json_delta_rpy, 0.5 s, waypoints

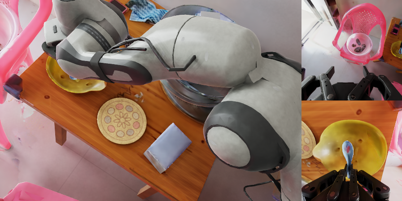R 530 18 58, 16 -13 -98, 47 88 -4, 12. L 343 536 376, 44 0 -90, 0 -100 0, 88. Camera 7 -7 851, 45 -22 -86, 5 -96 27

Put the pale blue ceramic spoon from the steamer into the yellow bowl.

{"right": {"position": {"x": 2.3, "y": 1.9, "z": -28.3}, "rotation": {"roll": 0.3, "pitch": -0.5, "yaw": -0.7}, "grip": 0.00}}
